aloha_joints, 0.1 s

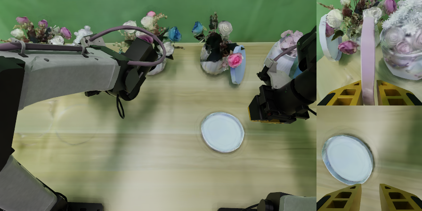R joints -12 85 55 -63 -15 -12, 234 -235 83, 2 26 -96, 1 -97 -26, 20. L joints -30 100 55 -36 -63 -57, 338 208 106, 51 74 -44, 66 -66 -35, 13. Camera -5 -4 575, 47 3 -88, 3 -100 -1
[-0.524, 1.746, 0.959, -0.635, -1.105, -0.995, 0.13, -0.213, 1.479, 0.963, -1.095, -0.257, -0.217, 0.21]

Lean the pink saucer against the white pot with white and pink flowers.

[-0.483, 1.771, 0.926, -0.554, -1.152, -0.862, 0.00, -0.218, 1.496, 0.948, -1.102, -0.246, -0.223, 0.22]
